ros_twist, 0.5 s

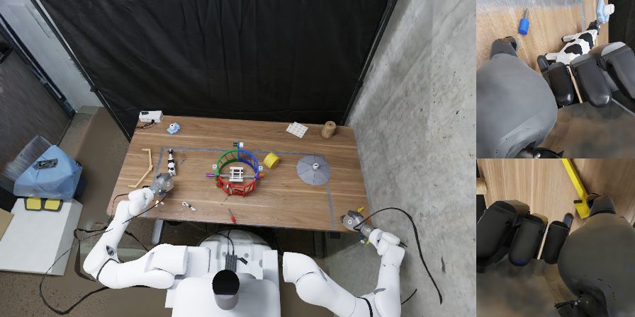R 330 -607 29, 55 -51 -66, -68 -74 0, 29, tips -73 -144 230, -70 -182 231, -31 -138 134, -12 -143 127, 7 -146 125. L 489 442 43, 54 54 -64, 71 -70 0, 35, tips -54 148 220, -53 193 221, -18 147 127, 0 153 117, 17 159 112. Camera -125 -11 1378, 51 2 -86, 5 -100 1

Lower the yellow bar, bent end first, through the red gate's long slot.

right_twist: {linear: {x: 0.000, y: 0.001, z: -0.027}, angular: {x: 0.00, y: 0.00, z: 0.00}}
right_gripper: {position: 0.028}
right_thumb: {thumb_x: 0.000, thumb_y: 0.000, thumb_z: 0.000}
right_index: {index_x: 0.000, index_y: 0.000, index_z: 0.000}
right_middle: {middle_x: 0.000, middle_y: 0.000, middle_z: 0.000}
right_ring: {ring_x: 0.000, ring_y: 0.000, ring_z: 0.000}
right_little: {little_x: 0.000, little_y: 0.000, little_z: 0.000}
left_twist: {linear: {x: 0.000, y: 0.000, z: 0.000}, angular: {x: 0.00, y: 0.00, z: 0.00}}
left_gripper: {position: 0.037}
left_thumb: {thumb_x: 0.000, thumb_y: 0.000, thumb_z: 0.000}
left_index: {index_x: 0.000, index_y: 0.000, index_z: 0.000}
left_middle: {middle_x: 0.000, middle_y: 0.000, middle_z: 0.000}
left_ring: {ring_x: 0.000, ring_y: 0.000, ring_z: 0.000}
left_little: {little_x: 0.000, little_y: 0.000, little_z: 0.000}
